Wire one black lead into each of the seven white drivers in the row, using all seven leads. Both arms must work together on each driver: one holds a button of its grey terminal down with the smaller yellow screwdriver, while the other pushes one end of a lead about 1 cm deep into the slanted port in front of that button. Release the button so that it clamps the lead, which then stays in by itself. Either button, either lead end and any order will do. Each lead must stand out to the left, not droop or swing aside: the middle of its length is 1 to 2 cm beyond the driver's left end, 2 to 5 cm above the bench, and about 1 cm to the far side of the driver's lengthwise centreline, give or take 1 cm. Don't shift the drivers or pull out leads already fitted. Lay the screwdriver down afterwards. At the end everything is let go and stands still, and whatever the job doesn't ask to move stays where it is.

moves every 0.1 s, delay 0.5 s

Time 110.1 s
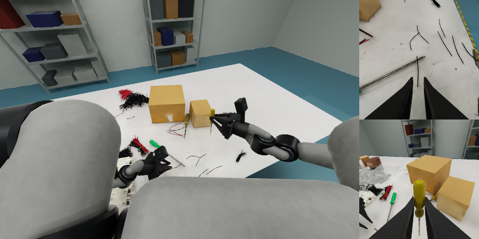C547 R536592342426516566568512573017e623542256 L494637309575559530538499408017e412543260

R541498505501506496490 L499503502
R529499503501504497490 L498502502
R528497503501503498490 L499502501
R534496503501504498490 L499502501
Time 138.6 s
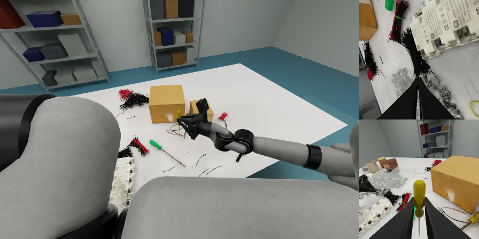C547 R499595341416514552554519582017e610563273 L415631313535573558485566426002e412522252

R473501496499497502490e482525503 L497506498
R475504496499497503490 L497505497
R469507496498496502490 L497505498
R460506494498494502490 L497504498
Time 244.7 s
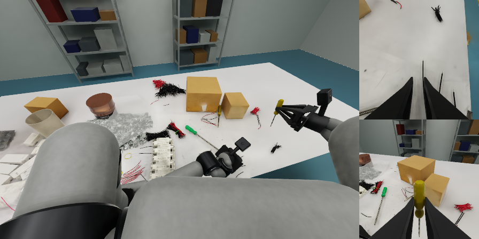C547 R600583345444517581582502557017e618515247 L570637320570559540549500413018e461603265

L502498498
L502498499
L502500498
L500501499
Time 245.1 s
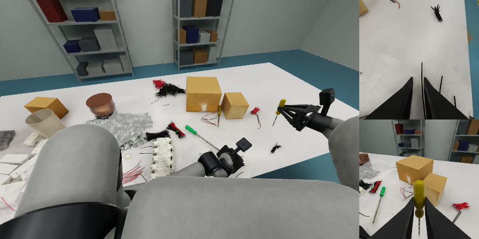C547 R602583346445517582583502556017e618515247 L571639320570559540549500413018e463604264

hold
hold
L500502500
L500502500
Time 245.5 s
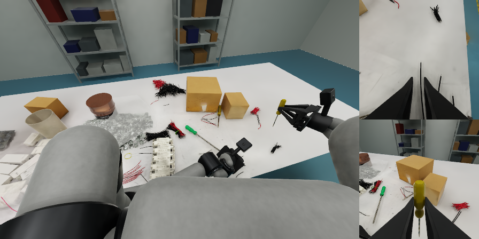C547 R602583345444517581583501556017e618515247 L571639320571559539549500413018e463605263

L499502500
L500502500
hold
hold
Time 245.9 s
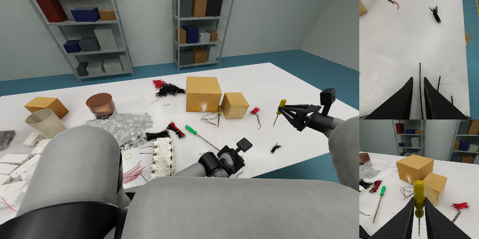C547 R602583345444517581582501557017e618515247 L571638319571559539549500413018e464605262

L502506501
L503509501
L503510500
L504508501
L504507502e508505493
L503505502e507505492
L503505499
L503505499
L501506500
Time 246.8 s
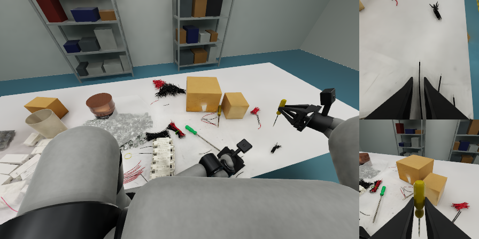C547 R602583345444517581582501557017e618515247 L572641319571559539548500413018e465605262

L500507499
L499507499
L499507499
L499506499
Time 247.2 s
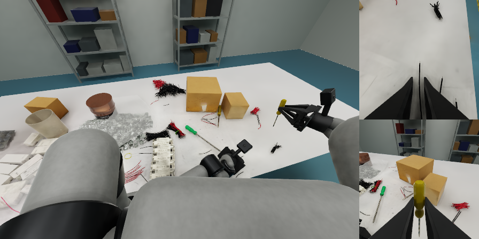C547 R602583345444517581582501557017e618515247 L573642320571559539549500413018e466606260

L499507499
L499505499
L500504500
L499504499
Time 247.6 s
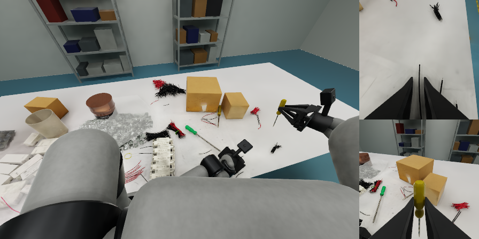C547 R602583345444517581582501557017e618515247 L574642320571558540549500413018e467606260

L499504499
L499503499
L499503499
L499503499
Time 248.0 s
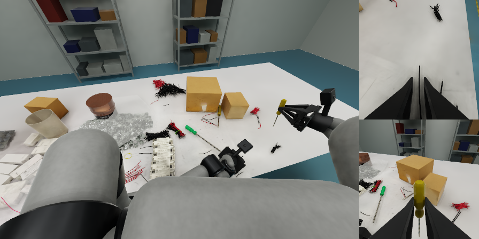C547 R602583345444517581582501557017e618515247 L574642321572558540549500413018e467606260

L499503499
L499503499
L499503499
L499503499
L499503499500500501495
L499503499500500501495
L499503499500500501493
L500503498500500500495
L500503498500500500495
L500503498499501501495
L499503498
L499503498
L499503498
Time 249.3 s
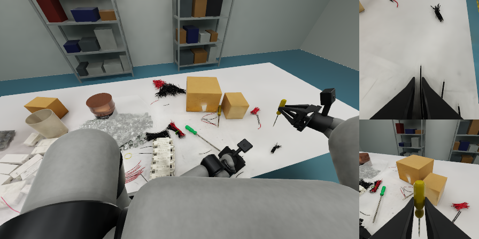C547 R602583345444517581582501557017e618515247 L574642321571558540549500413009e467606260

L499503498
L499500498500500500506
L499497498
L499491499
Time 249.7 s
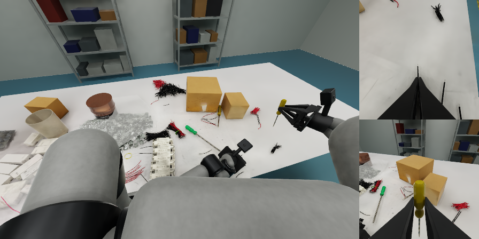C547 R602583345444517581582501557017e618515247 L574642321571558540549500413002e467606260

L499486500
L495476500
L489468500
L489471501502500498500e490501495
L490480503e492501495
L492485503
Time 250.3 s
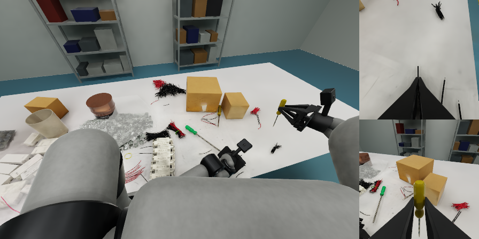C547 R602583345444517581582501557017e618515247 L573642321570559540549500413002e466606260

L493487503
L494487504502500497500
L496486503502500497500
L496487504
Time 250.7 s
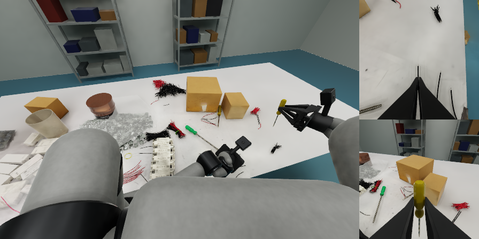C547 R602583345444517581582501557017e618515247 L568635319570561538548500412002e463606259

L497485503502500497500
L498487504
L500489504
L502489504
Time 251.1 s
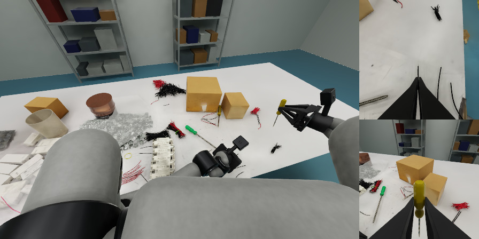C547 R602583345444517581582501557017e618515247 L564634319569561538548500412002e460605258

L503488504501500497500
L503488505501500497500
L503488505502500497500
L502492503
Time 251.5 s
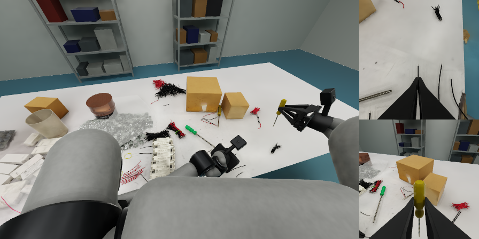C547 R602583345444517581582501557017e618515247 L563633318570561539548500412002e458605258

L502495502
L502497501
hold
hold
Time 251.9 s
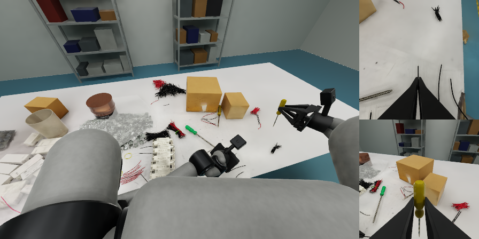C547 R602583345444517581582501557017e618515247 L563633318570560538548500412002e458605258

L493497500501501501500
L486496499502502503500
L474495497503503506500
L465497494504505508500
L465496495504505507500
R495502499 L463499496504505508500
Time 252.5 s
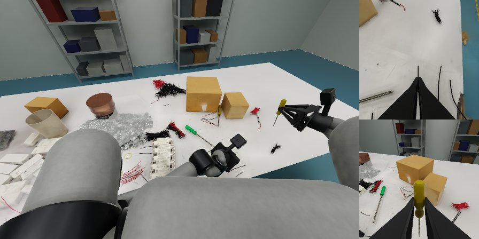C547 R602583345444517581582501557017e618515247 L563630319571559539548500412002e456604258

R490503498499499500490 L462501495504505508500e460471508
R487503498499499501490 L460501496505505508500e458465509
R491503499 L473502500504502506500
R483505497499498501490 L475503497503503506500
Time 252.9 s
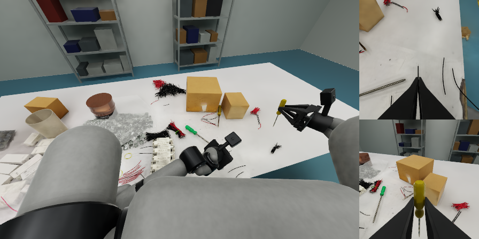C547 R602583345444517581582501557017e618515247 L553626318569561539544507410002e447600260

R472507494498496502490 L469502495504504506500
R464508493498495503490 L460503496505505508500e465452506
R478505496499498502490 L472505498503503507500e477461510
R476506496498497503490 L471503501504502507500
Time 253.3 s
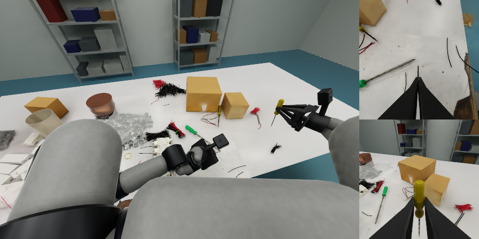C547 R599583345443517580582502558017e618514247 L539626317566565537536516408002e432589262

R470508494498496503490 L466503500505504507500
R462508493498495503490 L459505495505505509500
R474507495498497502490 L473503497504503506500e488461502
R475507495498497503490 L472502499504503506500e491462501
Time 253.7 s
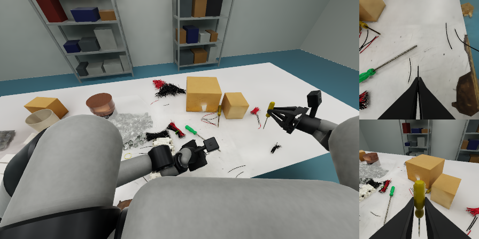C547 R589584343438517577578504562017e618515247 L528625315564568536529522407002e422576263

R469508494498496503490 L465501502505504507500
R461509492497495504490 L456505500506504510500
R474507494498497503490 L471506497503503507500
R475507494498497502490 L475505497503503506500e499473497
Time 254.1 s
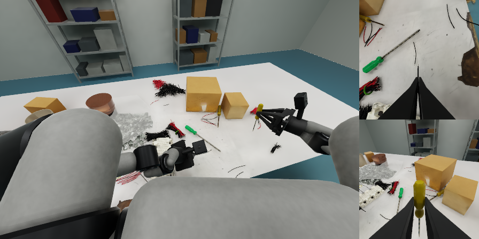C547 R576586341433516572574508567017e619517248 L515625314560571536521530407002e414559263

R469509494497496502490 L472503497505505507500e500469496
R460508492497494504490 L463502503508505510500
R473506495499497503490 L472501506506503508500
R474506495499497503490 L477505499504503507500
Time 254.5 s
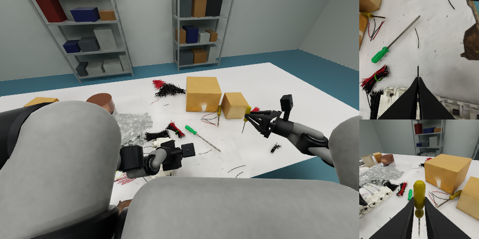C547 R566587339428516568570511571017e620520249 L504625314557573538514537408002e411546262

R469508493498496503490 L474506496505506509500
R461507492497495504490 L469506496506506510500e503479492
R473505495498497503490 L476506498504504507500e504484496
R474505495499497502490 L478502503506504507500
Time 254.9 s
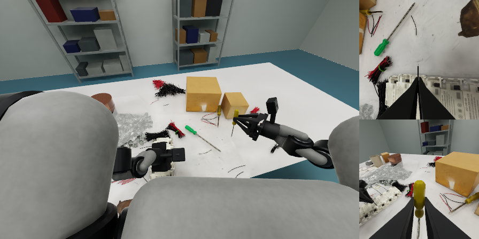C547 R553590337423515563564515575017e621526250 L494624314553575540504544410002e411534259

R468507494498496502490 L477498506508506508500
R461506493498495504490 L471503499507506509500
R473503495499496503490e495515510 L476505498504503508500
R474504495499497503490e494513512 L478505498504504507500
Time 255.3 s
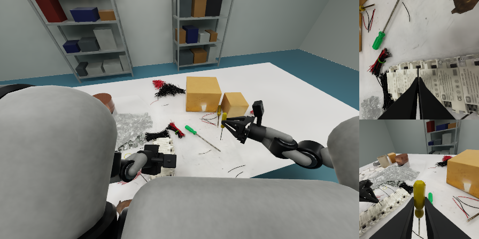C547 R543592335420514558560519578017e622532252 L486627310549578538494547412002e411529256

R469502498500496502490 L475504498506506508500
R462499498500495503490 L468505497506506510500
R473502495499496503490 L477503498504503507500
R474505495499496503490 L483503499504503505500
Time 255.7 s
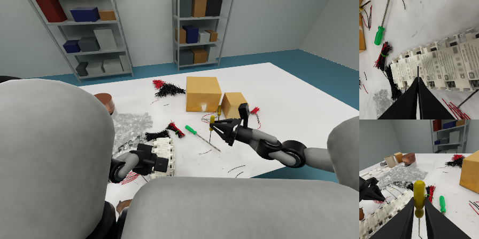C547 R529595331415513552553525581017e621541255 L477626312544579542482554418002e412524253

R468509493498495502490 L483505499505504506500
R462510492497495503490 L479507498505504507500
R474505494498497503490 L485505498504503505500
R475508495498497503490 L493507499502501503500
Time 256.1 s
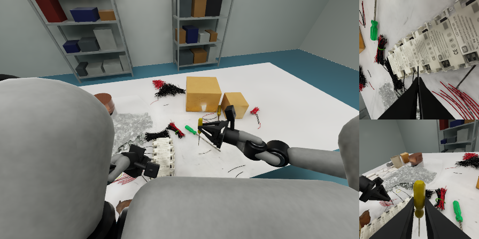C547 R519595331412511547548525584017e619548259 L470627311540580544471557423002e412521251

R470512494498496502490 L499510500
R462512491497495503490e482529514 L500512501
R473506494498497503490e487519510 L501510500
R475507496499496502490 L500507500
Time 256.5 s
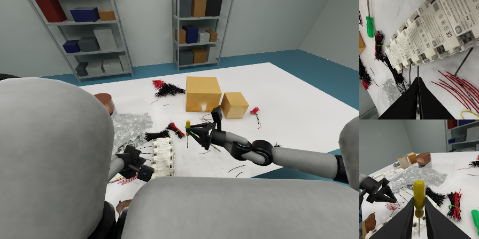C547 R506597328409508540541529587017e615558264 L464628311537581547462559428002e412520250

R470508497499496502490 L499507500
R463509493498495503490 L500507500
R472504493499496503490 L499506500
R477506493499496502490 L498505500
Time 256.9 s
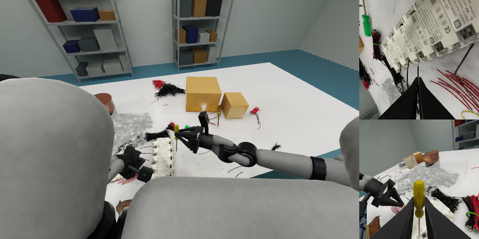C547 R496601326407507535535533588017e610566267 L464630311536581547462559428002e412521251

R479511493499496502490 L497504500
R479512493498496502490 L497503500
R481507493498497502490 L497503499
R488503496 L497503499
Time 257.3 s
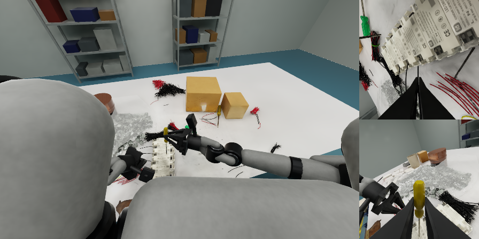C547 R485603325405505530530534589017e604573271 L465631311536581547462558428002e412522252

R492506495 L497503500
R495510496 L498503500
R495511496
R494507496
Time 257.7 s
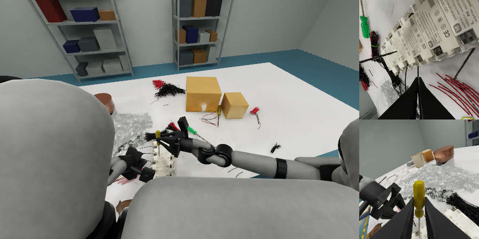C547 R478607324404503526525536590017e599579273 L465631311536581547462559429002e412523252

R494505496
R495506496
R496507496
R497504496
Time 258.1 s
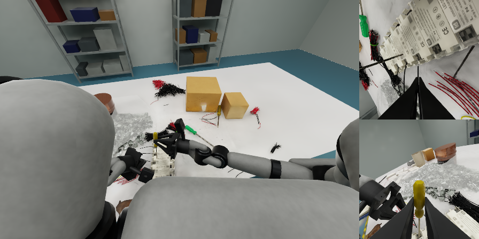C547 R476610323403504525525536590017e596581273 L465632311536581547462559429002e412523252

R497501497
R498500497
R498500498
R498500498
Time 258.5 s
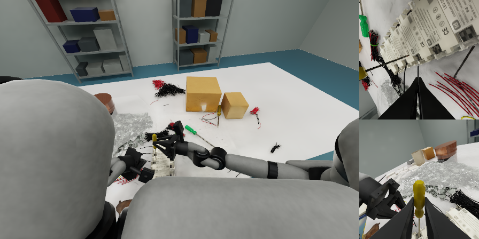C547 R475613323403504525525536590017e595583273 L465632311536581547461559429002e412523252

R498500498
R498501498
R499501498
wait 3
R499504501 L501503501
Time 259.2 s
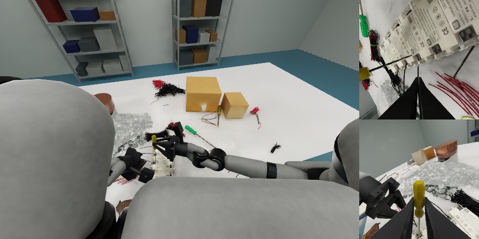C547 R474613322403503525525537590017e595583272 L465632311536581547461559429002e412523252

R498506501 L503504501
R498507501 L504505500
R498503501 L502503500
R499502501 L501502500
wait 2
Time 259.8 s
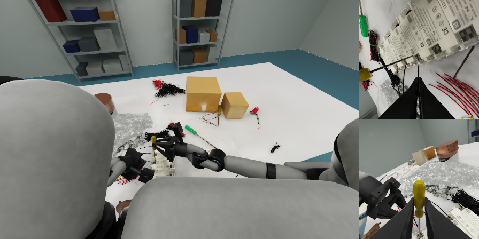C547 R474614322403503525524537590017e594584272 L465633312535581547461559429002e412524253

hold
hold
R501501502 L501502500
R501500504 L503503499
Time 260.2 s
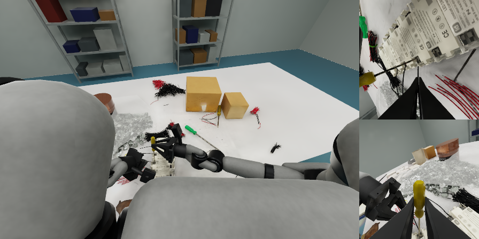C547 R473615322403503524524537590017e594585272 L466633312536581547462559429002e412525253

R501501503 L503503499
R501501502 L502502500
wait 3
L502502499
L504503499
R501504500 L504503499
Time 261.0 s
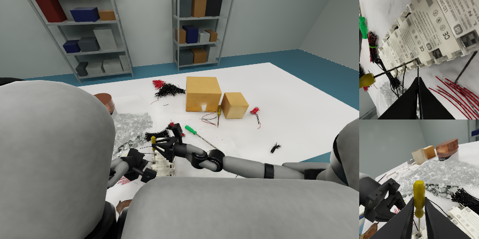C547 R473615322403503525524537590017e594585272 L466634312536581547461559429002e412525254

R500507500 L503502499
R500505500 L501501498
R500504499 L501501499
R500504499 L501501499
R500504499
R500504499
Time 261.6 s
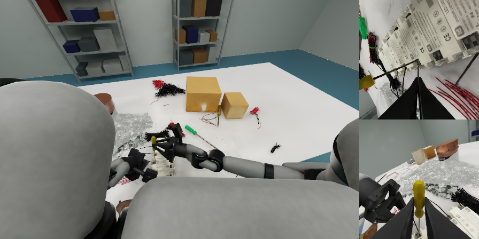C547 R474615323403503525524537590017e593585272 L467634312535580548461559429002e412526254

R500504499
R500504499
R500503499
R500503499
R500503500
R501503500
R501502500
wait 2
R499502499
R499504498
R499505499
R500504499
R501504499
R500502500
R500502500
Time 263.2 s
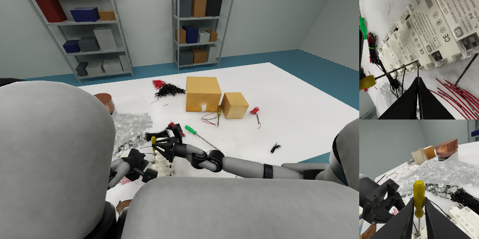C547 R473616323403503525524537590017e593585272 L467634312535580548461559429002e412526254

R501502500
R501502500
hold
hold
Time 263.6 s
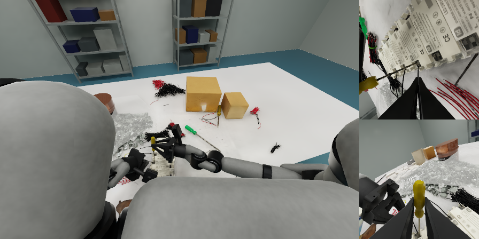C547 R473616323403502525524537590017e593586272 L467634312535580548461559429002e412526254

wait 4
L501503501
L502504501
L503504502
L502505503
L501504502502497504500
L501502499504494508500
L505501496504493509500
L506501497503493508500
L505501498501496504500
L505501498
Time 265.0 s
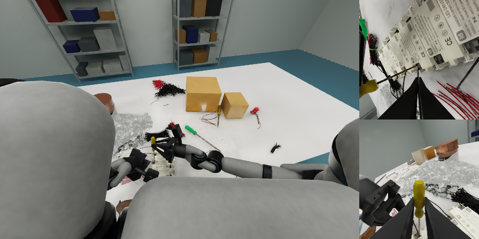C547 R473616323403502525524537590017e593586272 L467635313532580550461559429002e412528255

L502501500
L502501499
L502501499
L502501500
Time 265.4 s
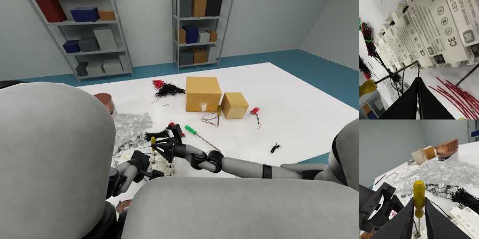C547 R473616323403502525524537590017e593586272 L467635312519580556462559429002e412531256

L501502500
L501501500
hold
hold
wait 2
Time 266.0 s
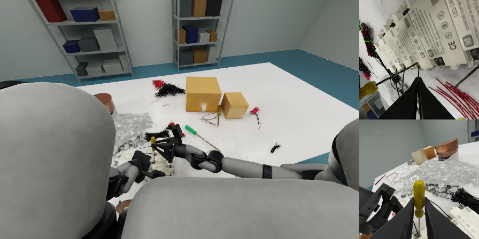C547 R473616323403502525524537590017e593586272 L468635312519581556462558428002e412531257

hold
L502503500
L504504500
L503503500
L499502501
L499502501
L499502500
L499502500
L499502500
hold
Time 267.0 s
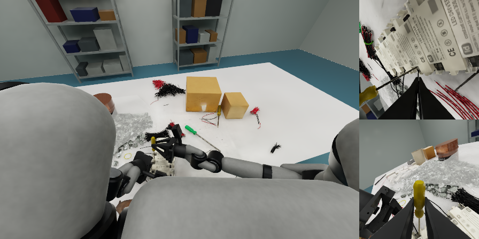C547 R473616323403502525524537590017e593586272 L469636312519581556462558428002e412533258

hold
L501501500500500505500
L502500501500500510500
L502501499499500506500
L501502498
L499501498
L499501498
L500501498
L500502499
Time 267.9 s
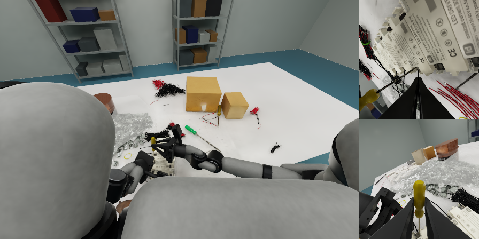C547 R473616323403502525524537590017e593586272 L469636312512582556457556429002e412534259

hold
L499501499
hold
hold
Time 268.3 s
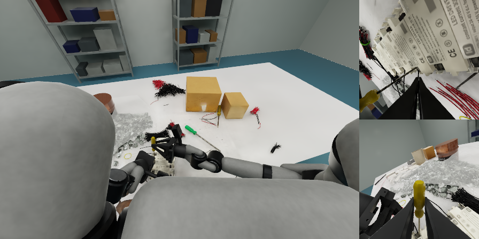C547 R473616323403502525524537590017e593586272 L469636312512582556457555429002e412534259

hold
hold
hold
R499499500
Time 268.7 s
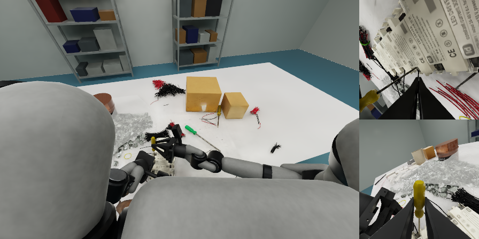C547 R473616323403502525524537590017e593586272 L469636312512582556457555429002e412534259

R498498501
R496496501
R496494501
R495492501
R495491502
R496488502 L500502500500500500514e503499506
R497486502 L500502500500500500508e503498507
R497482503 L499496505
R498480503 L500490505
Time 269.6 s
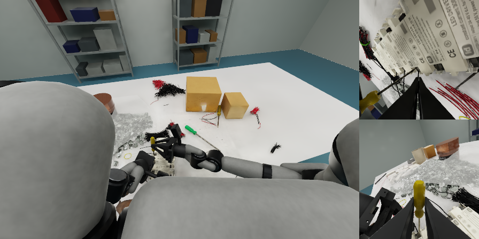C547 R472616323403504524524537590017e593585272 L470636312512582556457555429002e412534259

R498479502 L502489498
R498478502 L501488496
R498479503 L498483496
R498479503 L497477499
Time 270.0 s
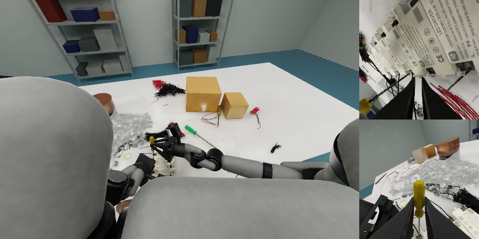C547 R472614322403505524524537590017e593584273 L470636310513583554457554427009e413533259

R499485502 L498484501
R498490502 L498495500
R499493502 L498502497
R498493502 L499501498
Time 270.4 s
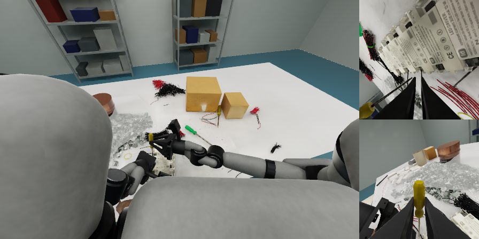C547 R472609322403505524524537590017e594583274 L471632310514582555457555428008e413530258

R498493502 Le503498504
R498493502 Le503498505
R498493502 L499501504
R499496501 L499501502
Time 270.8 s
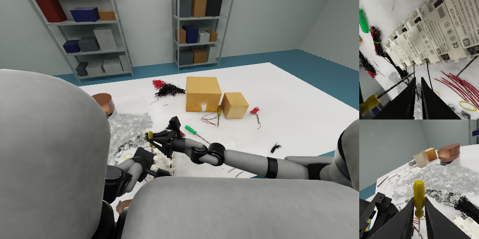C547 R472606323403505524524537590017e595581275 L471626310513582556457555429008e413525255

R500497501 L498502500
L498502500
hold
hold
